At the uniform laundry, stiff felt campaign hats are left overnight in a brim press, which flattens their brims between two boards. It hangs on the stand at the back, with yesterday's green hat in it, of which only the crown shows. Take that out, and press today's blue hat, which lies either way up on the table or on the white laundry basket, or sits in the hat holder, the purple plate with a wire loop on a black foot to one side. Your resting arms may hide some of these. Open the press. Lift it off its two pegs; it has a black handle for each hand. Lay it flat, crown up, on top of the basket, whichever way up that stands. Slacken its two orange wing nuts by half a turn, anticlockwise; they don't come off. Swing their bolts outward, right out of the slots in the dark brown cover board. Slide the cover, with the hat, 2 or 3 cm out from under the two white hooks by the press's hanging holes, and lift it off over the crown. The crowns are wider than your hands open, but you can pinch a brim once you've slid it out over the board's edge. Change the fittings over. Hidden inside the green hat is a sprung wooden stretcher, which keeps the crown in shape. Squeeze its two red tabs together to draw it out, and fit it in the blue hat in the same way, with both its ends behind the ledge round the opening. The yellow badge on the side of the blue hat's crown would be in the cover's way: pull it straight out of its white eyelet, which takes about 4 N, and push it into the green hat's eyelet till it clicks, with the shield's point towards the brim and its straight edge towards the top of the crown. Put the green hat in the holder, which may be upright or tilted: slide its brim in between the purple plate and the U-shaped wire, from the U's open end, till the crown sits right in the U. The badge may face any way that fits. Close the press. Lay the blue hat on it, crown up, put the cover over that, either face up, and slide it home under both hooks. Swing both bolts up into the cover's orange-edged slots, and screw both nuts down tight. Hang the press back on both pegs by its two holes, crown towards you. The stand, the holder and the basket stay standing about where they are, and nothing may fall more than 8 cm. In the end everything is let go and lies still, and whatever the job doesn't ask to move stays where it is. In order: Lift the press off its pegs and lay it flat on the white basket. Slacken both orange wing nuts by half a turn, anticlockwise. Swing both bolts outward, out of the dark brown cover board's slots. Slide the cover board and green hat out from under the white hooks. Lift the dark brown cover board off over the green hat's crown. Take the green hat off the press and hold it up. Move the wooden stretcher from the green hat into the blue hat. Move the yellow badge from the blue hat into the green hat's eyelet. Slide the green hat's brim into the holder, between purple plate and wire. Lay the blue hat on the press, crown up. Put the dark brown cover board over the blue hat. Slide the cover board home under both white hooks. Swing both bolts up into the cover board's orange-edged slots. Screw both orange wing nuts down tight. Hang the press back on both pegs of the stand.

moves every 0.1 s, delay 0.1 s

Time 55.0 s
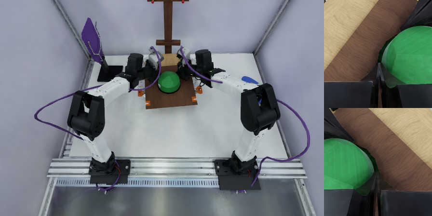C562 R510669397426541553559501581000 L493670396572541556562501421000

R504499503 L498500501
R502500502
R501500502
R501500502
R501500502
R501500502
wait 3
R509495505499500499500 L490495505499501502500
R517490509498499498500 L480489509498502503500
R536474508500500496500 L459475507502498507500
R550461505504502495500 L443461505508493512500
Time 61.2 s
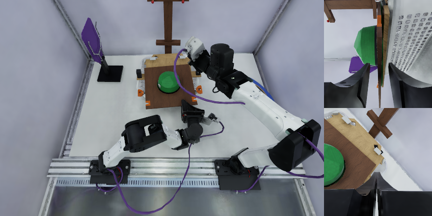C562 R527630387453524585569450552000 L520675355502498600499600502031

hold
L499501500499500501468
L499501500499500501468
L499501500500500500480
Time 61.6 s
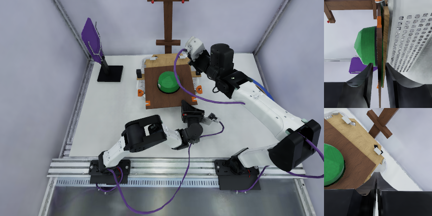C562 R527630387453524585569450552000 L521676356503499600498600501013

hold
hold
hold
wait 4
R500499500500500500532 L499490500499500501496
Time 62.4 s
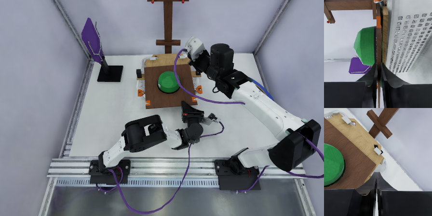C562 R527630387453524585569450552000 L521676356503499600499600501005

R500499500500500500532 L499481500499500503496
R500499500500500500527 L500468499499500504496
L499455499499500504496
L500438500
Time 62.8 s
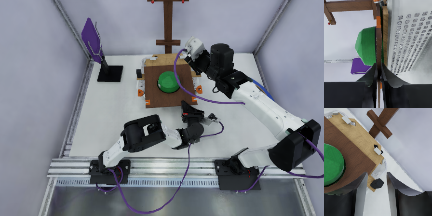C562 R527630387453524585569450552032 L521674356503500600495600500005

L502427500500501499496
L490426502500504497496
L477429503499508496496
L456439508498513498496
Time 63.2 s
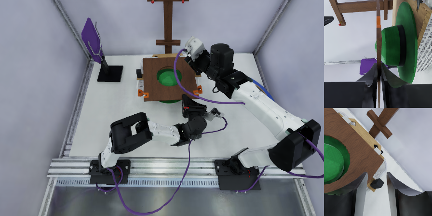C562 R527630387453524585569450552032 L520658356505500600495600500005

L440451512497517501496
L439455514496522503496
L446454514495526504496
R501496502502501500500 L460446508495531503496
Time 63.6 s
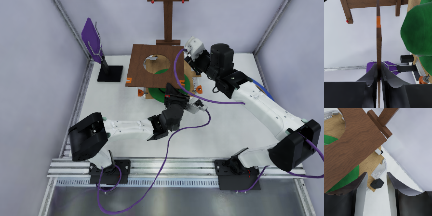C562 R527630387453524585569450552032 L500641361518502598494600498005

R503492503504502499500 L468442501494534502496
R500493501513504493500 L473442493494534501496
R496495499522505487500 L476442487494533501496
R489508488527509479500 L477440484497530497496
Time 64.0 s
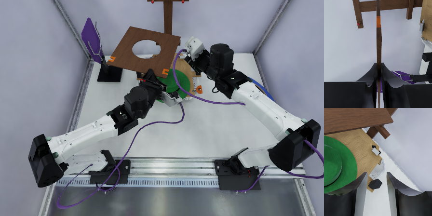C562 R527630387454522586568446549032 L483624364540507591493600496005

R488514478529513475500 L475439480500526495496
R487512468527520475500 L477449481503520494496
R489509463526525477500 L481455483504514494496
R489511457522530479500 L491464487505509494496
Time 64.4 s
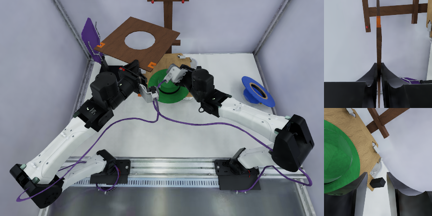C562 R517641378462515591551421534032 L472611363556509582494600494005

R489523453517533478500 L497467490506505494496
R491534447512533478500 L500468491507503494496
R493537443510532478500 L499466492508502493496
R497542448508526479500 L498464493509501493496
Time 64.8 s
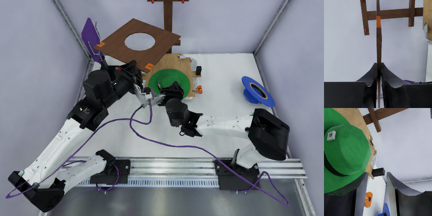C562 R505649365479506598536408514032 L471611362560511579493599491005

R499547454507521479500 L497464493509501493496
R502547472505512480500 L497463493509500493496
R504546486504506481500 L496463493509500493496
R507536497502502485500 L496465494509500493496
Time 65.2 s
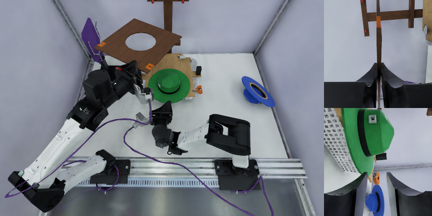C562 R499668349495501600511401502032 L471610361561511579494599491005

R506527500501501489500 L496472495507500494496
R506514500500501493500 L498482497505500496496
R505506501500501496500 L500492500503500498496
R505503501 L501500502
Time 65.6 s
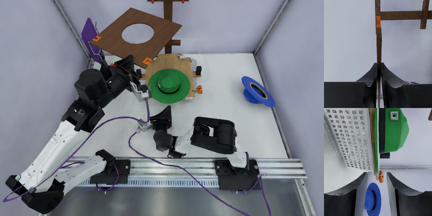C562 R499676348496501600500400501032 L470602359561501579499600499005

R505503501 L501505502
R505504501 L501506502
R505504501 L501507502
R504504501 L501507502
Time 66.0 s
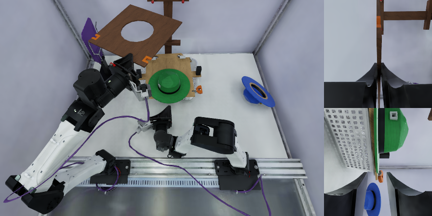C562 R499676348496500600500400500032 L470601359561500579500600500005

R503503501 L501508502
R502502500 L501507502
R502502500 L501507502
R501502500 L501507502
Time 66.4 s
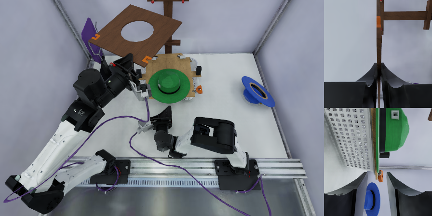C562 R500676348496501600498400501032 L470601359561500579500600500005

L501507502
L501506501
L500503501
hold
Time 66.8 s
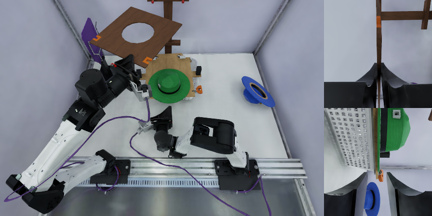C562 R500677348496501600498400501032 L470602360561501579499600499005

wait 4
R499499507501500501500
R498498514501500502500
R497497519
R496495522502500504500
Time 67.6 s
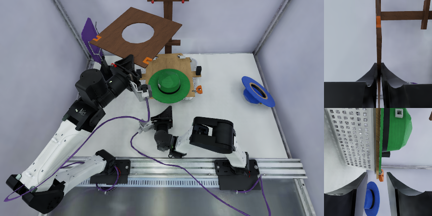C562 R501678349498501600496400501032 L470603360561501579499600499005

R492493521502499504500
R490493519502497504500
R490493518501497504500
R491492518501497504500
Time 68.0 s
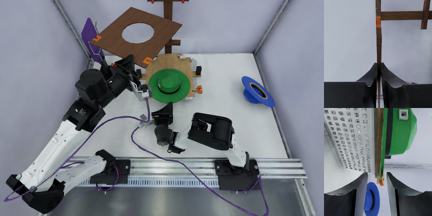C562 R502678355500501600496400501032 L470603360561501579499600499005

R491493518501497504500
R492494517501498504500
R492495512501498504500
R491495507501497504500
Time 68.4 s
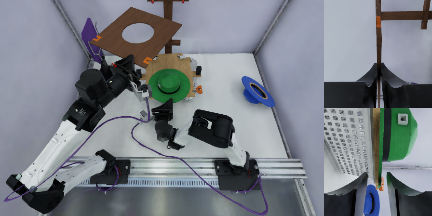C562 R502678360500501600497400501032 L470603360561501579499600499005

R491496504501497503500
R492495503501497504500
R492495503501497504500
R492495503501498504500
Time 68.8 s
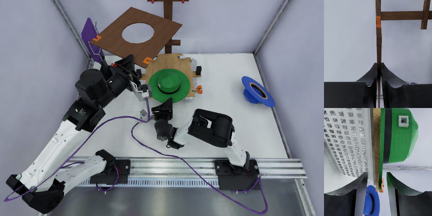C562 R502678361500501600496400501032 L470603360561501579499600499005

R493495502501498503500
R495496502501499503500
hold
hold
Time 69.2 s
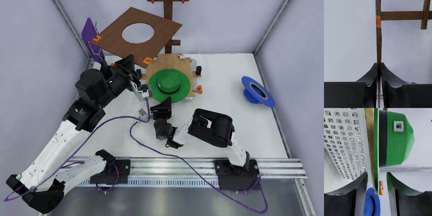C562 R500676361498500600499400500032 L470603360561501579499600499005

hold
R501500500500500501468
R501500500500500501468
R501500500500500500480
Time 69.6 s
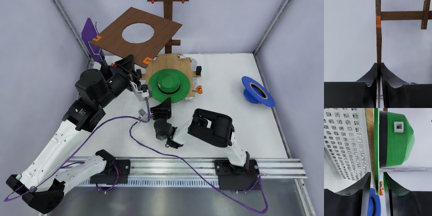C562 R500677361498500600499400500012 L470603360561501579499600499005

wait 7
R502488500
R502476500499501498497
R507457490501501503497
R512440480503501509497
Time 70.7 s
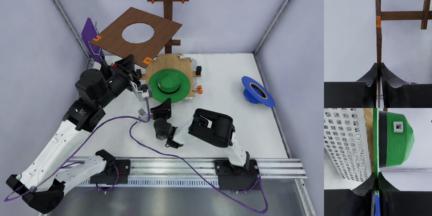C562 R500675361498501600498400501004 L470603360561501579499600499005

R520432461505499522497
R527434446506497530497
R529441436504493537497
R530446437502491542497
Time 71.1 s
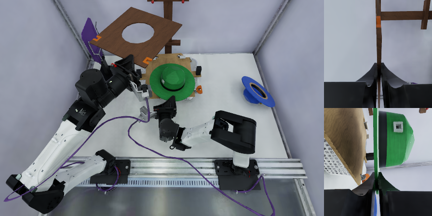C562 R505658352495496600514401497004 L470603360561501579499600499005

R531446446500492547497
R531446453498493550497
R526446462496494550497
R523447468494494549497
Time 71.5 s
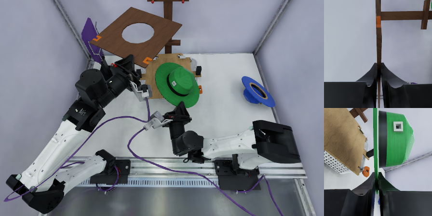C562 R513640335488491599556417499004 L470603360561501579499600499005

R519441477494495548497 L498498501500498500496
R515433482493497547497 L495496502501496499496
R511422489494498548497 L502504501502491498496
R510418493495498548497 L510512500503488497496
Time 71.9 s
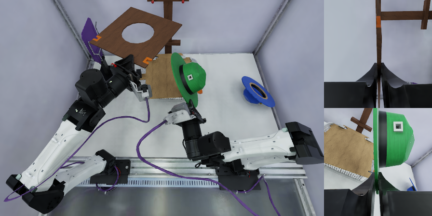C562 R519622328490490599589455505004 L470603360561501580499600499005

R509419498498497548497 L524527500503482495496
R509420501500497548497 L535544503502479494496
R506429502503496546497 L539556508500473495496
R504437502506495545497 L538558508501469495496
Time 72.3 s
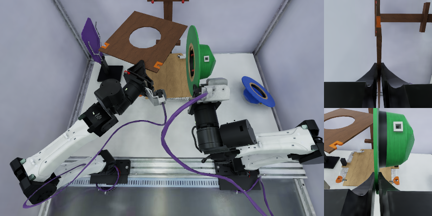C562 R522597328495490599600506506004 L482610358554499584501600501005

R499453501508494537497 L537557505501465494496
R495463501510494530497 L537555500503464493496
R493471500511494522497 L538558498502466494496
R493473499510495518497 L539558497502468495496
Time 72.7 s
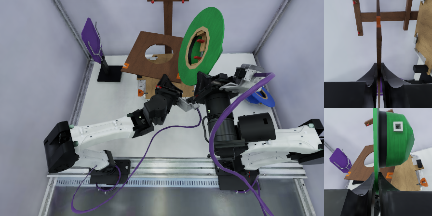C562 R523586329498487599589544508004 L502633360533502594498600499005

R485486497508493519497 L538553495502475494496
R477497496506492522497 L536552493503481493496
R467513496507490521497 L523552492502488495496
R457527497509490519497 L513552493501492498496
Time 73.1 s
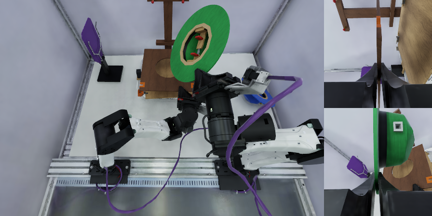C562 R521584329498485599577563511004 L518653360514500599500600500005

R457532497508490516497 L502543494500495501496
R462527496505490516497 L497532494499497502496
R475513495504491513497 L497519494499498503496
R484503494504493510497 L497513494499499504496
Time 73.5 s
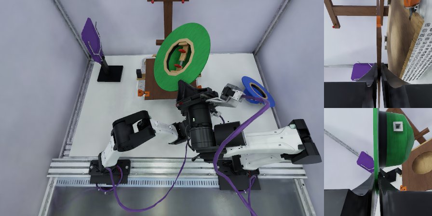C562 R511596329495484599565574515004 L520665360509499600503600501005

R488499495505494504497 L497513494498499506496
R489500495505495499497 L498514494498499507496
R490500496505496497497 L498515494498499508496
R491498496505496495497 L498515494498500508496
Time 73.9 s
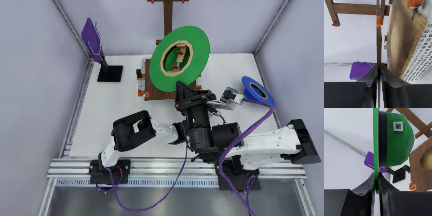C562 R510597328495484599557581516004 L520665360509498600505600502005

R491498496505497495497 L499514494498500508496
R491498497505497494497 L499513494498500508496
R492498497505497495497 L498511495498500507496
R494499498504498495497 L497510497498500507496
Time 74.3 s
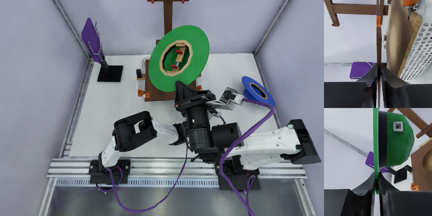C562 R509597328495483598556581517004 L520666359509498600504600502005

R496500498503498496497 L497507499498499505496
R498499499 L498504500499499503496
hold
hold
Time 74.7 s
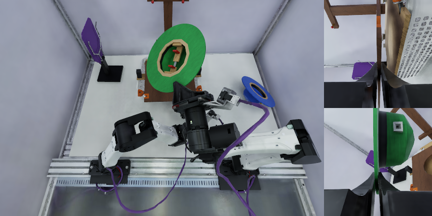C562 R507597328491479597560577522004 L520669358508501600498600500005

R502499499
R503499499
R503498500
R503498500
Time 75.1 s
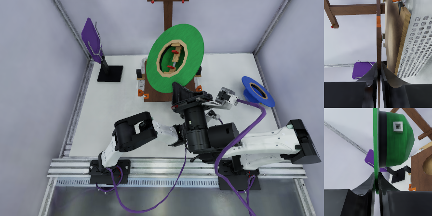C562 R507597328491479597561576522004 L520669358508501600498600500005

R503498499
R503499499
R503499500
R503499500
R502500501
R501500501
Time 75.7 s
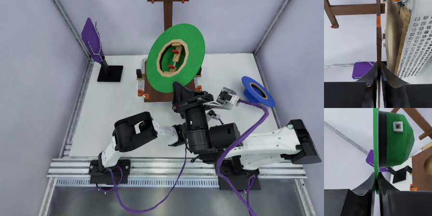C562 R507597328491479597560577522004 L520669358508501600498600500005

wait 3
L500507498499499499496
L500515495497498498496
L501518495498498498496
L502519495
